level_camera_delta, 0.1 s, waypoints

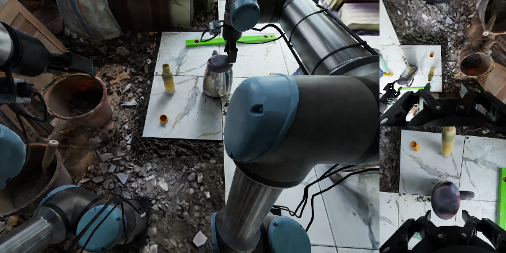R 159 537 586, 6 100 0, -4 1 100, 88. L -299 313 309, 6 86 51, -100 3 6, 88. Camera 752, -2 90 43, 100 3 0

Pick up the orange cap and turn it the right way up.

R490468498500500507500
